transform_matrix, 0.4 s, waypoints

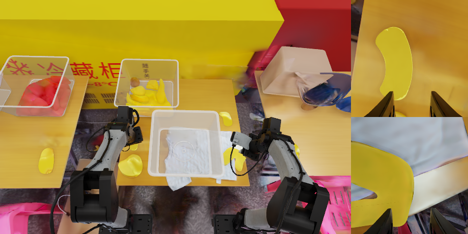R 307 -270 20, 24 21 -95, 92 -36 15, 36. L 347 224 21, 26 -3 -97, 26 -96 10, 34. Camera 27 50 850, 47 -2 -88, 0 -100 2
right matrix: 0.313 0.920 0.238 0.307 0.907 -0.364 0.214 -0.270 0.283 0.149 -0.948 0.020; gripper: 0.036
left matrix: 0.932 0.255 0.258 0.347 0.273 -0.961 -0.034 0.224 0.239 0.102 -0.966 0.021; gripper: 0.034

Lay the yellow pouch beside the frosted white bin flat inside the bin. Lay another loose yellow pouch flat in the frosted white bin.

right matrix: 0.323 0.917 0.234 0.316 0.899 -0.374 0.226 -0.265 0.295 0.138 -0.946 -0.023; gripper: 0.035
left matrix: 0.931 0.257 0.258 0.358 0.274 -0.961 -0.029 0.222 0.240 0.097 -0.966 -0.027; gripper: 0.033
